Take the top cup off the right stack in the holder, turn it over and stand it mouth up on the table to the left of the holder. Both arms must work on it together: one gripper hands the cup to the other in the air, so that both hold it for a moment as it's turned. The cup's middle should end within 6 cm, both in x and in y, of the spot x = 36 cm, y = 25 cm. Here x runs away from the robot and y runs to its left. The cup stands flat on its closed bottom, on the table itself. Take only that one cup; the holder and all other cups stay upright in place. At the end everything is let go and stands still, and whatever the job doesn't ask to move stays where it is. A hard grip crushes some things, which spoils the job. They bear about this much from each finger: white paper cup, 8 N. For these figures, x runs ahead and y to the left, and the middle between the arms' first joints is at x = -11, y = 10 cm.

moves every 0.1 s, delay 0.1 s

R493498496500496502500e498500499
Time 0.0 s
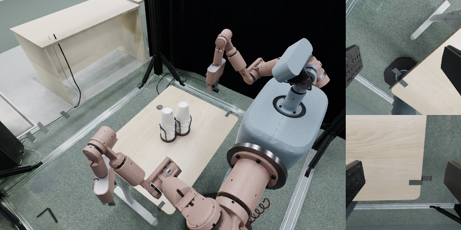C549 R563732504501600503560497580082e611697490 L433730335498600499489500599082e482698329

R474492486499485507500e491498497 L503502500
R453484471499472513500e484497493 L503502501
R438475456500463519500e478496490 L502501501
R433467445500458522500e476496488
R437462438501457522500e474494487
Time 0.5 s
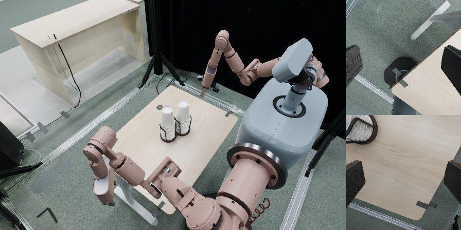C549 R542725489480598497518507598082e605697486 L433730335498600499489501599082e482698329

R447460438502461521500e476494488
R462465448502470518500e482494490
R478476468501482511500e489496494
R491489488501493504500e494497498
R497496498
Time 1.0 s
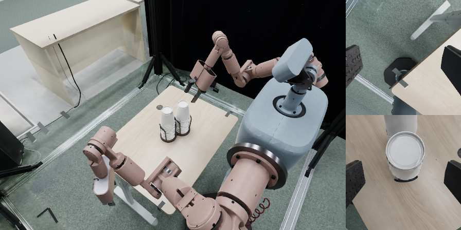C549 R522710464458589482463501593082e595695481 L433730335498600499489500599082e482698329

R499498501
R499497502
R499497502
hold
hold
hold
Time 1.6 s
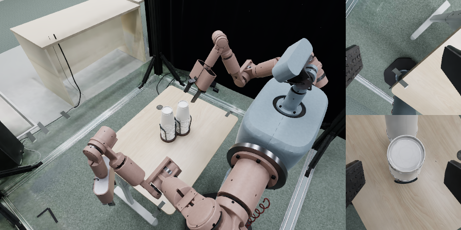C549 R521710464457589482462501593082e595695480 L433730335498600499489500599082e482698329

R493511498499500500500e502507493
R479537494e504522478
R473558490e507531466
R482552490e507526471
R494525493e504512486
R499506497
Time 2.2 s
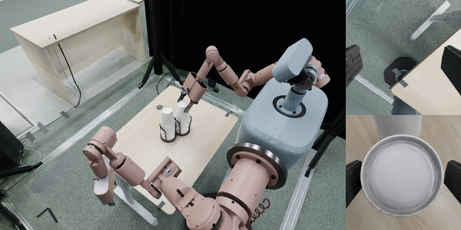C549 R512728462457588481462501592082e597704471 L433730335498600499489500599082e482698329

hold
hold
hold
R500500500501500500483
R500500500501500500483
R500500500500500500494
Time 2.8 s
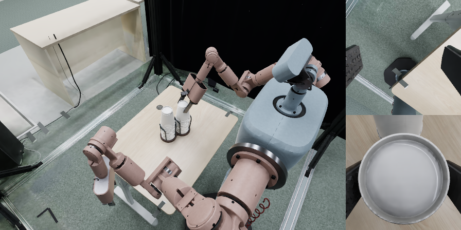C549 R512729461457589482462501593070e597704470 L433730335498600499489500599082e482698329

hold
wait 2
R500494500
R500488500
R500485500
R500485500
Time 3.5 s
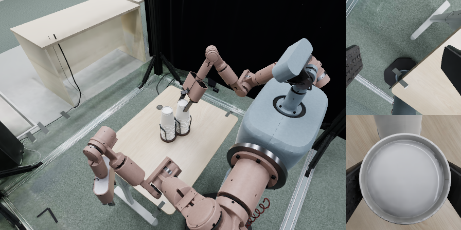C549 R512726461458589482462501592068e596703471 L433730335498600499489500599082e482698329

R499486500
R499486501e495490509
R500485500e496489511
R500486501
R500486501
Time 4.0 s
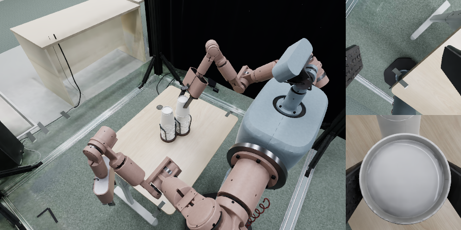C549 R512719461457588482462501592068e593698474 L433730335498600499489500599082e482698329

R500485501
R500485500
R499486500
R499486500
R500485500e495488509
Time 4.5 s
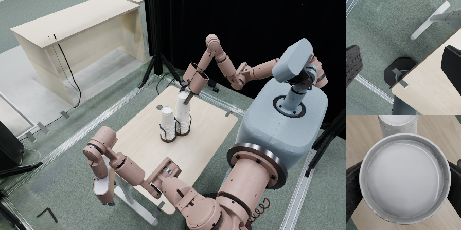C549 R512712462457589482462500592068e589694475 L433730335498600499489500599082e482698329

R500485500e496487510
R500485501
R500486501
R500486501
R500485500
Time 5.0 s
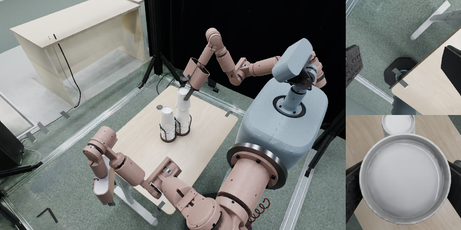C549 R512705461457589482462500592068e587689478 L433730335498600499489500599082e482698329

R499485500
R499486500
R500486500e497486509
R500491500e500490508
R500497501
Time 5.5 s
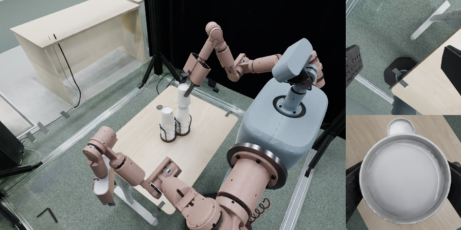C549 R512697461457588481462501592068e584683480 L433730335498600499489500599082e482698329

hold
hold
R498500499501499500500e499499500
R490499495504496502500e497497498
R480498489508492505500e494495496
R472498483513488507500e491492495
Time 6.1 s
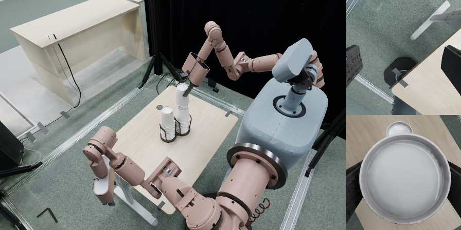C549 R509696460456588484458496591068e583681481 L433730335498600499489500599082e482698329

R465497478517484509500e489489493
R460496473520481510500e487487492
R457495468523479511500e486485491
R456493464526476513500e486483491
R458493461529474514500e486482491
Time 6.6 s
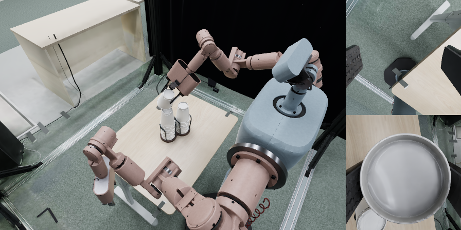C549 R491695449445584496437462568068e577676477 L433730335498600499489500599082e482698329

R460492458531473514500e486480491
R463492455532472514500e486479491
R467494453533472514500e488479491
R473496454533472514500e489480492
R480497455531473513500e490480493
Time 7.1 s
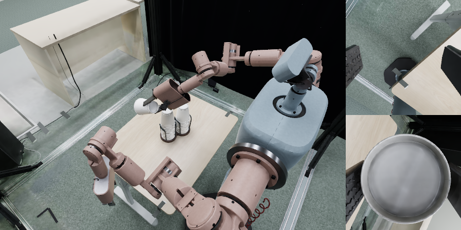C549 R468692424423563506437423489068e570665473 L433730335498600499489500599082e482698329

R485499459528476511500e491481493
R490501464525479509500e492483493
R494503471521483508500e494486495
R496502478516487506500e496489496
R498501487509492503500e498494498
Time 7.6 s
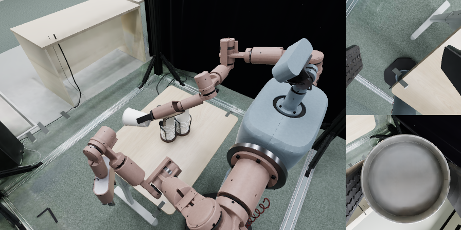C549 R462692406412548499463432437068e566657470 L433730335498600499489500599082e482698329

R500500495503497501500e499498499
hold
hold
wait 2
L499500502501501499500e498498501
L497499510504503496500e493492503
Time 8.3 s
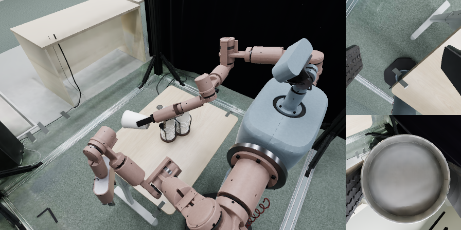C549 R461692403411546497470436429068e565656470 L433730335498600499489500599082e481697329

L494496521508505492500e486483505
L493491533514508489500e480475507
L495484544519511487500e476468509
L499473555525512485500e475461509
L504460564530513484500e475457509
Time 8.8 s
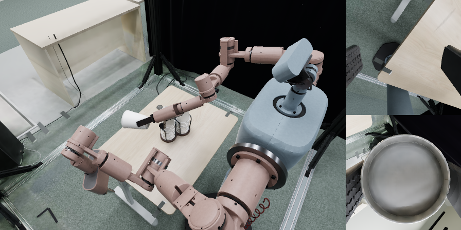C549 R461692403411546497470436429068e565656470 L432726352520596522502478597082e473686332

L508447568533513485500e478455508
L512435567535513487500e481455507
L515427560534513489500e485458505
L515428548530511491500e488463503
L512440534524508493500e492472502
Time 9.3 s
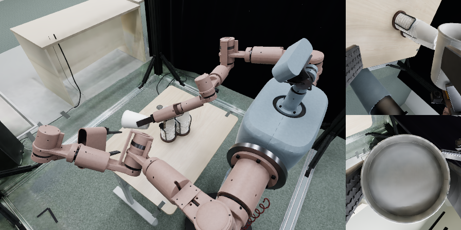C549 R461692403411546497470436429068e565656470 L439697385552561560511425566081e463665336

L507462519514505496500e495482501
L503485507505502499500e498493501
L500497502
hold
hold
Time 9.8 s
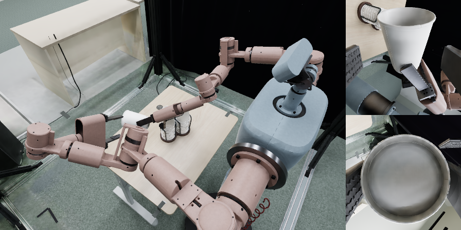C549 R461692403411546497470436429068e565656470 L442684392559547566510415551081e462659337

hold
L516509516502502498500e512508509
L549525543507505493500e534520525
L560528547507506492500e540522528
L534515524503504495500e522511514
L508503506
hold
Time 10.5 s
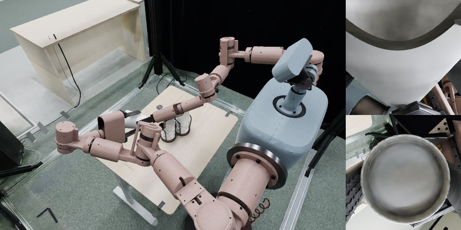C549 R461692403411546497470436429068e565656470 L459692406567536565506410544081e473665344

hold
hold
L500500500500500500490
L500500500500500500490
hold
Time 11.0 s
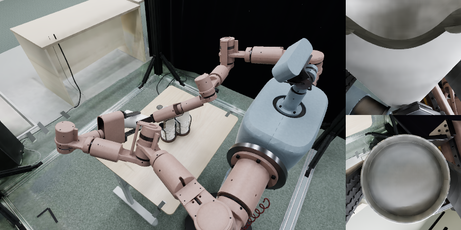C549 R461692403411545497470436429068e565656470 L459692406567537565506410544076e473664344

hold
hold
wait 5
R500500500500500500515
R500500501500500500515
R500500500500500500505
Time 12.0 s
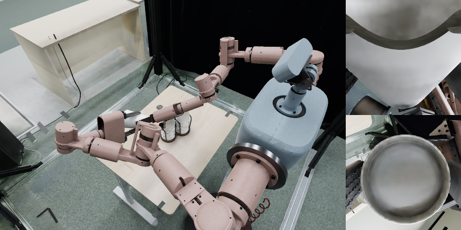C549 R461692403411545497470436429079e566656470 L459692406567537565506410544074e473664344

hold
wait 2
R508495500e501498503
R526486500e503492509
R540480501e505487513
R533483503e504489512
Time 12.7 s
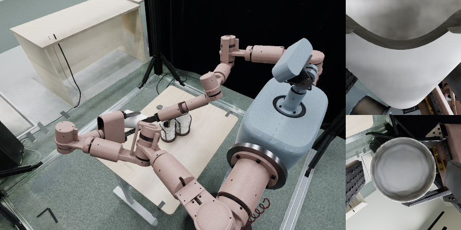C549 R469689403411546497470437429082e566654471 L459692406567536565506410544074e473664344

R514492503e502495505
R503498501
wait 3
L500501500e501501501
L498505501502499502500e502505499
L495512501504499505500e502510498
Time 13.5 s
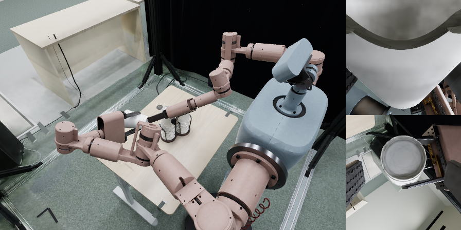C549 R475685403411545497470437428082e567652474 L459693406566536566507410543074e473665344

L494518502505500507500e502514496
L491523502506499509500e502517494
L490528501507499511500e503522492
L490532500508500512500e504525490
L489536500509500514500e505527488
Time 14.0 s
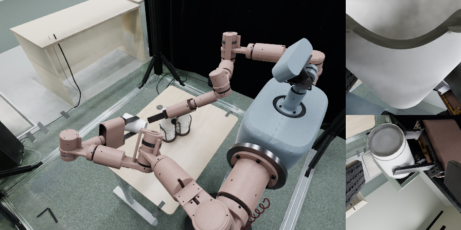C549 R475685403411545497470437428082e567652474 L454703408560538571522408531074e474674341

L490539499509500516500e507530487
L491541498510501517500e509531485
L493543497510502518500e510532483
L495544496509502519500e512533482
L498544495509503520500e515533481
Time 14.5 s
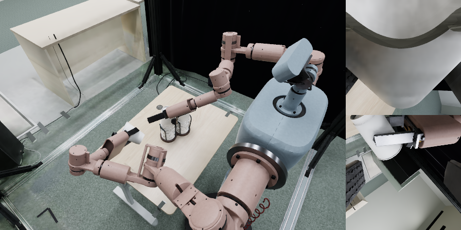C549 R475685403411545497470437428082e567652474 L449723408548541577553416511074e478689333

L501543494509504521500e516532479
L504542494509504521500e517531478
L507541493509505520500e518530477
L510539493508506520500e518527476
L512537493508506519500e519526476
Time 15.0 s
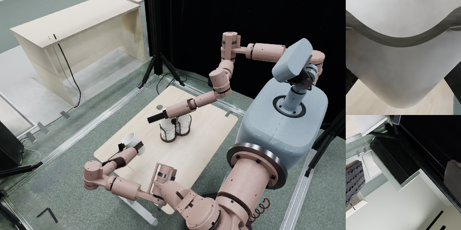C549 R475685403411545497470437428082e567652474 L449742406539543582580441493074e485703324

L515534493508506518500e520523477
L517531493507506517500e521521477
L519528493506506516500e520519478
L519525494506505515500e520517479
L518521495506505513500e518514481
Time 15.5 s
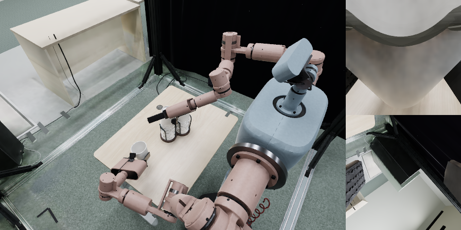C549 R475685403411545497470437428082e567652474 L456758403534543584594476475074e494715312

L517518495505504511500e515511484
L515515495504503509500e514509486
L514512496503503507500e511507488
L510508498502502505500e507505492
L506505499501501503500e504503495
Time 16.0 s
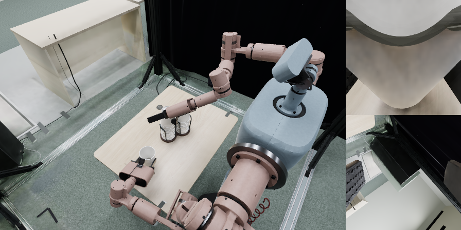C549 R475685403411545497470437428082e567652474 L464767401531541585594498466074e502720304

L503502499e501501498
hold
hold
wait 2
L500505500e497499500
L500513500e495499499
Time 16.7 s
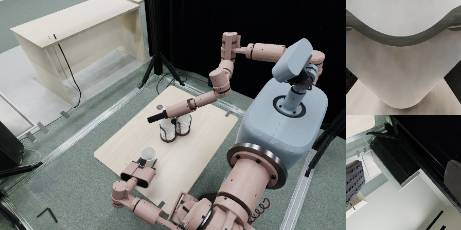C549 R475685403411545497470437428082e567652474 L465768400531541586594501466074e503721302

L500515500e494499499
L500508500e496499500
L500502500
hold
hold
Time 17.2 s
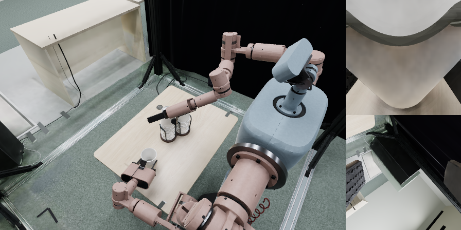C549 R475685403411545497470437428082e567652474 L465771401531541586594501466074e502721302

hold
L500502499e498499500
L500505499e497499500
L500505500e496499500
L500503500e497499500
L500503499
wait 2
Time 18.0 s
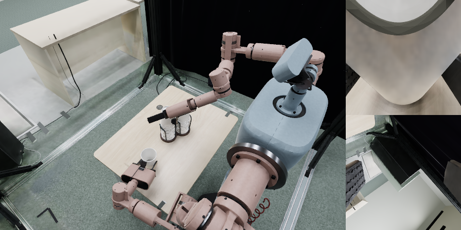C549 R475685403411545497470437428082e567652474 L465773401531541586594501466073e502721302

hold
L500500500500500500510
L500499500500500500510
hold
Le496500496
Le496500496
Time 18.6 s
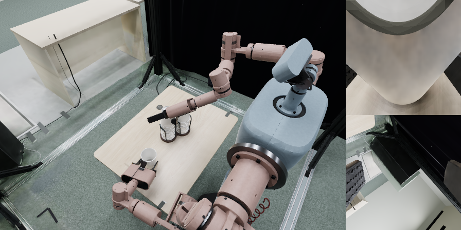C549 R475685403411545497470437428082e567652474 L465773401531541586594501466081e502721301

hold
hold
hold
L492497481e495502488
L480490445e492504468
L478488437e492504464
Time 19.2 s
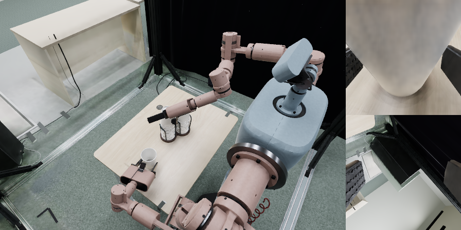C549 R475685403411545497470437428082e567652474 L463772394531541586594501465082e500721298

L488495466e496502480
L496499492
hold
hold
hold
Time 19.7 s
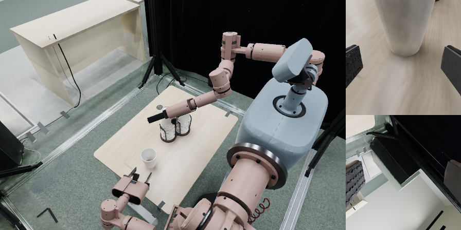C549 R475685403411545497470437428082e567652474 L457770381530542586594502466082e498722290

hold
hold
hold
hold
hold
